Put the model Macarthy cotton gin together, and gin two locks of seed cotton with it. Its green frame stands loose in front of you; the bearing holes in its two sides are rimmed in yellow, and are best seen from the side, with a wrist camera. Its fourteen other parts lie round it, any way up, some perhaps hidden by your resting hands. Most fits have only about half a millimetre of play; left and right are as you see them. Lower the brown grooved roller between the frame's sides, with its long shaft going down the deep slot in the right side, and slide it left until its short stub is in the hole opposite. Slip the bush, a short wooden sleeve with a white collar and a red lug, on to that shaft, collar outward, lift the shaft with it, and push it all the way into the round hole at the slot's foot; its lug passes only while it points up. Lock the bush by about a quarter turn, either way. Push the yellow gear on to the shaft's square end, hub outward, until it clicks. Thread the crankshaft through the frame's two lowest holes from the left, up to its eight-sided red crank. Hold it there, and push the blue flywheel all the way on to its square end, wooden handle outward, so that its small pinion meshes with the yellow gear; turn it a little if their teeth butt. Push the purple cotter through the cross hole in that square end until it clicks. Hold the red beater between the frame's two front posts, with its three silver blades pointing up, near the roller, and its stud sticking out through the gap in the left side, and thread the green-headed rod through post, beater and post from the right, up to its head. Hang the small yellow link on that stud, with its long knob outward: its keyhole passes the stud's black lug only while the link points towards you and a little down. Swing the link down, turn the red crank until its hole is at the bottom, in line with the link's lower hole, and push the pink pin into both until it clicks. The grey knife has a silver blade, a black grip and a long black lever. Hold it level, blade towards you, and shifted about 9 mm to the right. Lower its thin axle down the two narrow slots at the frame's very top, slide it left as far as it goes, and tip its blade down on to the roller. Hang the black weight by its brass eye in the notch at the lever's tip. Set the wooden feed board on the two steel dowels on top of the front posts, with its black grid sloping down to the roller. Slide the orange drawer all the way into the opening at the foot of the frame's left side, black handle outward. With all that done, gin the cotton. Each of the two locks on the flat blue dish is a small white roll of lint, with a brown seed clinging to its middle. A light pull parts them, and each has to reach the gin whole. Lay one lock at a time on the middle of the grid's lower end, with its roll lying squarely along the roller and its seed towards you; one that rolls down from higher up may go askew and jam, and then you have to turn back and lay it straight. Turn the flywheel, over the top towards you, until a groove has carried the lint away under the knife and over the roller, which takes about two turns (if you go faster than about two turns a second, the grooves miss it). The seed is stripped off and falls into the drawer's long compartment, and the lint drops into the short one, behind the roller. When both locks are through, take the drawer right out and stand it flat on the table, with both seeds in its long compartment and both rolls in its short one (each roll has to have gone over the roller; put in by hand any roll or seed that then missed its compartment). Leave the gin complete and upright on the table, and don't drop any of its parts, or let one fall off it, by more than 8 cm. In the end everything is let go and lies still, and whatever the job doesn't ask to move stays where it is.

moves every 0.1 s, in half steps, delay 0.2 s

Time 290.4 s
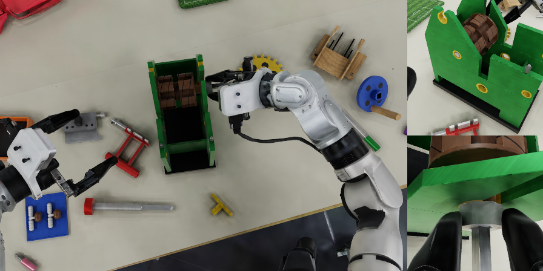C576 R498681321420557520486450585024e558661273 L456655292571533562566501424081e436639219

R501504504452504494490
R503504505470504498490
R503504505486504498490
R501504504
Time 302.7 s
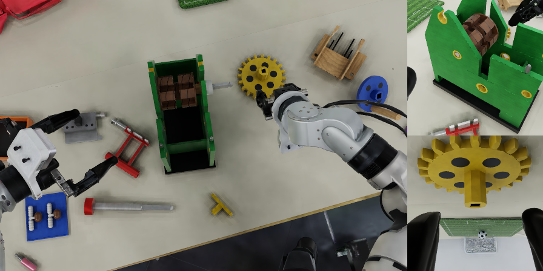C576 R529695326483576562403500474048e571654270 L456655292571533562566501424081e436639219

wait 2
R495508517500498500487
R490518537500498500487
R489528547499498498493
R496530545
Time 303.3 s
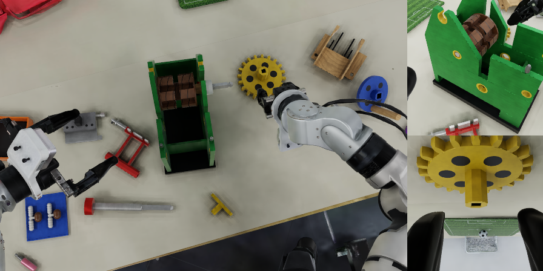C576 R528696328482576563403499474040e569654270 L456655292571533562566501424081e436639219

R502522530
R505522524
R501522519
R499520518
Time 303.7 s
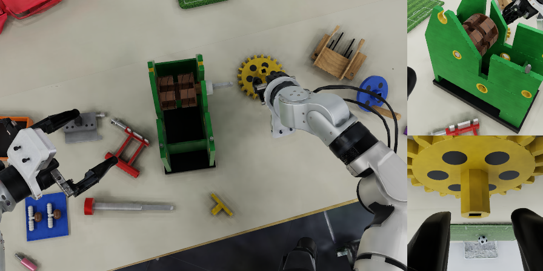C576 R526700335483576562403499474036e563655273 L456655292571533562566501424081e436639219

R499514516
R501510513
R501508511
R499510510
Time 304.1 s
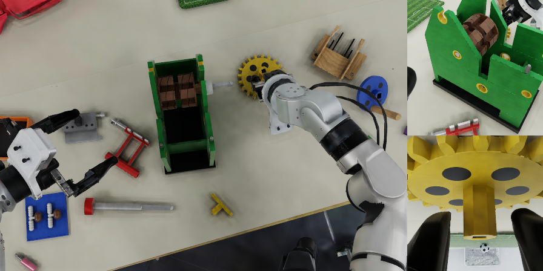C576 R526705337483577562403499474036e559656274 L456655292571533562566501424081e436639219

R499510510
R499510510
R500504508
R498500506
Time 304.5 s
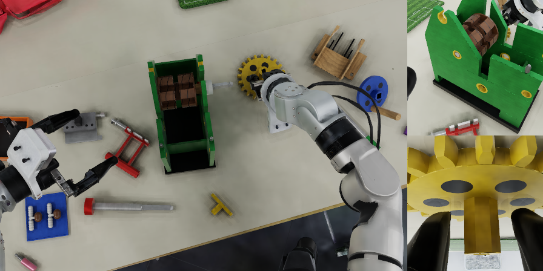C576 R526707339483577562403499474036e557657275 L456655292571533562566501424081e436639219

R499496504
R498496501
R498496501
R498496501
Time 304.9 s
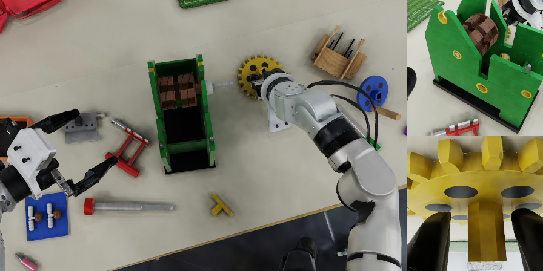C576 R526707339483577562403499475036e556657275 L456655292571533562566501424081e436639219

hold
hold
hold
hold
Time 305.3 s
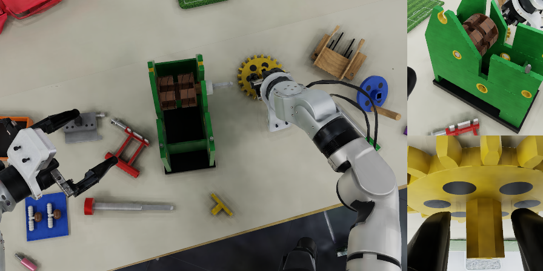C576 R525707339483577562403500474036e556657275 L456655292571533562566501424081e436639219

R500500500500500500463
R500500500500500500463
R500500500502500501477
R500500500500500500481
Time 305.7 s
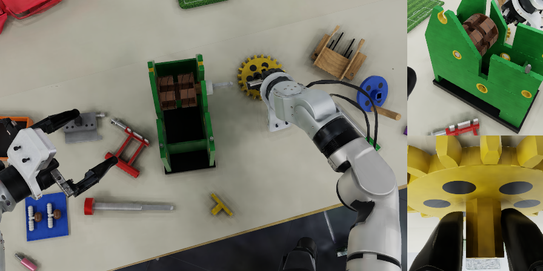C576 R525707339483577562403500474021e556657275 L456655292571533562566501424081e436639219

R500500500500500500481
R504500501500502500481
R500490500
R500482500
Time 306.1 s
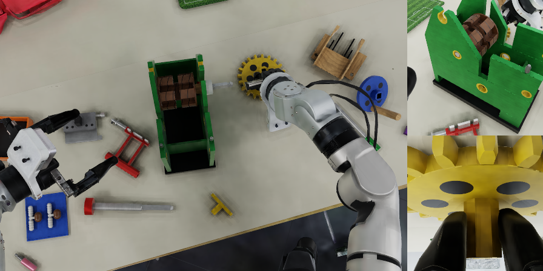C576 R525707339483576562404500474019e556657275 L456655292571533562566501424081e436639219

R500458500
R498438499
R494454498
R495480496
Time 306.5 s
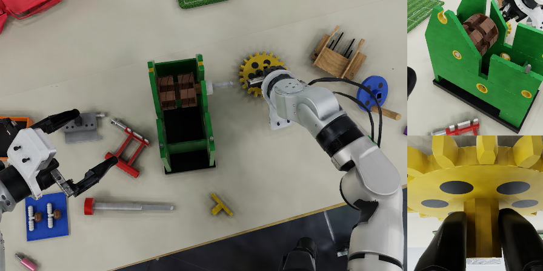C576 R526702340484576563403501474019e557655275 L456655292571533562566501424081e436639219

R495496496
R496496499
R496496499
R498496499
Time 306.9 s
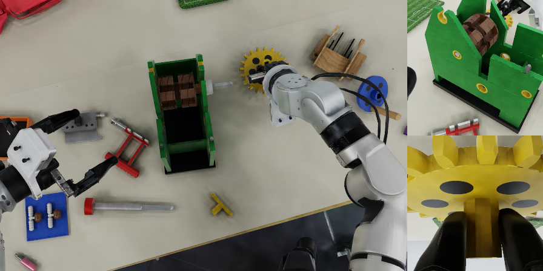C576 R526699339484576563404501474019e558653276 L456655292571533562566501424081e436639219

hold
hold
hold
hold
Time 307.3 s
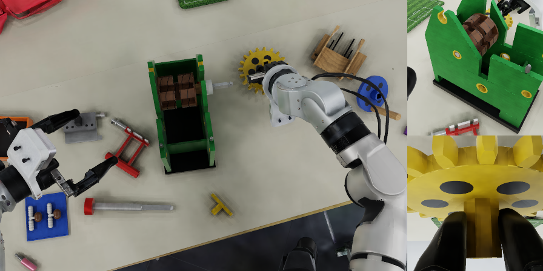C576 R525698339483576562404500474019e558653276 L456655292571533562566501424081e436639219

R499482496492504512490
R500462492483510524490
R499450489476514533490
R496452486473514536490
R492454483474512538490
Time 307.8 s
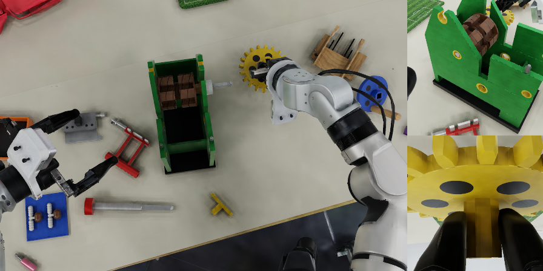C576 R525692339477578558403488479019e559650276 L456655292571533562566501424081e436639219

R487452480476510541490
R481450480480508542490
R476450481482508543490
R478454481482508543490
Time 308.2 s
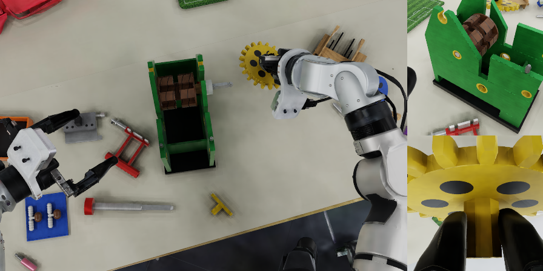C576 R524683336464579549407464489019e560646276 L456655292571533562566501424081e436639219

R478456483483508545490
R484466483481510544490
R486470484482512543490
R485474485480514542490
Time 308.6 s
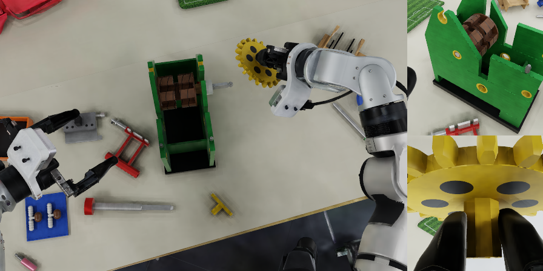C576 R522677334450574545417445497019e562646275 L456655292571533562566501424081e436639219

R485476487479514544490
R489488487477514543490
R492494485478514541490
R490498483478512541490
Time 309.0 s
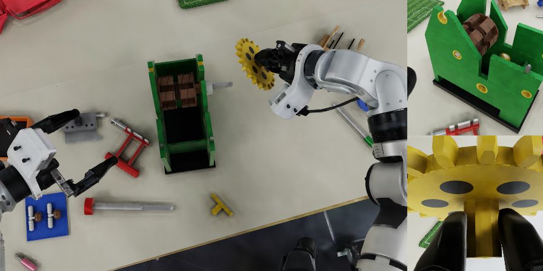C576 R520674331436565541434426514019e566650273 L456655292571533562566501424081e436639219

R486500484478512541490
R486508484480512542490
R485512485480512542490
R484514485483514545490
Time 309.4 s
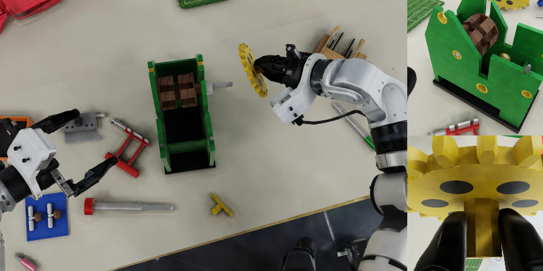C576 R520676329426555539454417530019e569656270 L456655292571533562566501424081e436639219

R483512487487514546490
R488504490493510533490
R487502494494510529490
R491504493494510527490
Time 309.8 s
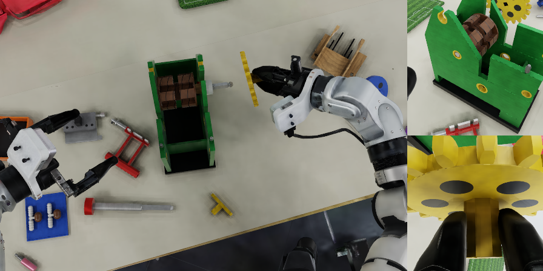C576 R518680326419542541476412541019e571663266 L456655292571533562566501424081e436639219

R492510491492510529490
R493502494496506522490
R490498497498504514490
R487496496500502506490
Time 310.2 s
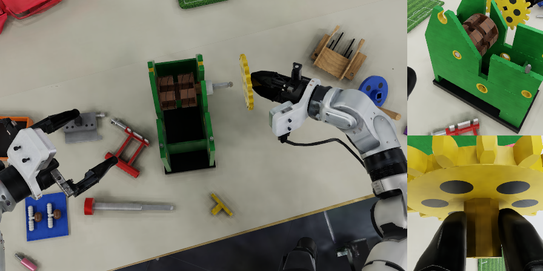C576 R517682325417534544488412545019e572666264 L456655292571533562566501424081e436639219

R483498495
R481500494
R487504494
R493504496
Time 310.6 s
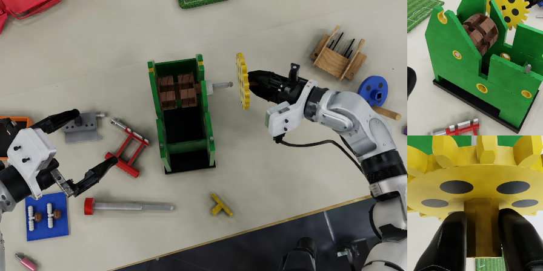C576 R515681325416531545492411545019e572667264 L456655292571533562566501424081e436639219

R497504497
R497506495
R497504497
R497504495
R497504497
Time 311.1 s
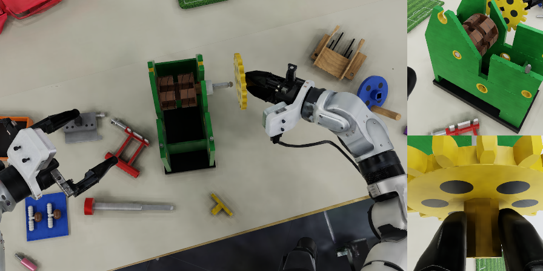C576 R514681325416531545492411545019e571667264 L456655292571533562566501424081e436639219

R499502498
hold
hold
hold
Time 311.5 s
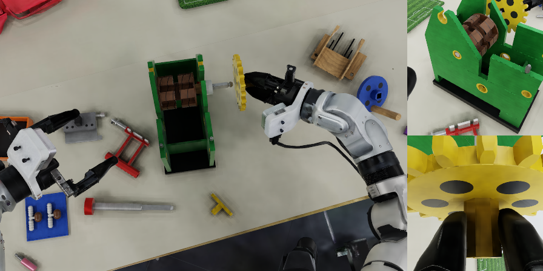C576 R514681325416530545492411545019e571668263 L456655292571533562566501424081e436639219

hold
R496500499498500501490
R490500497497498503490
R488500497
R488498497
R490496497
R490494499
R488496499
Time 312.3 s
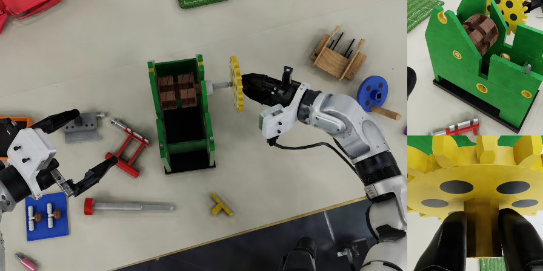C576 R512682324415530544493412546019e571668263 L456655292571533562566501424081e436639219

R490496499
R488496497
R487498496
R490498497
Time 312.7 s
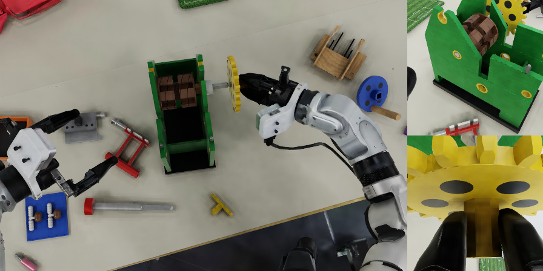C576 R511681324415530544493412546019e570668264 L456655292571533562566501424081e436639219

R494500498
hold
hold
hold
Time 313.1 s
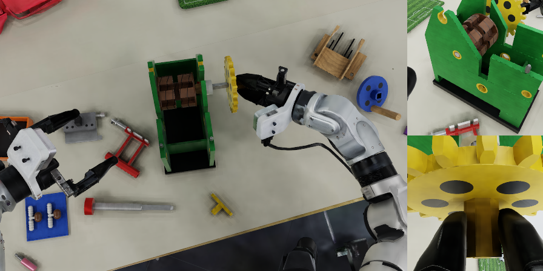C576 R510681324415529544493412546019e570669264 L456655292571533562566501424081e436639219

R488500499
R478500498
R474500497
R478500498
R482500497
R486500498
